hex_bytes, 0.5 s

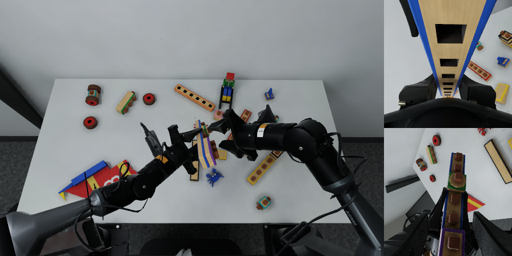R 76 563 244, -63 70 33, 51 69 -51, 53. L 28 623 265, 65 32 69, 37 65 -66, 31. Camera 884, 1 91 42, 100 -1 0

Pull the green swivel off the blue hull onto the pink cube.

7AD92F8F27B66929FC7846319A78163E47A2712D68
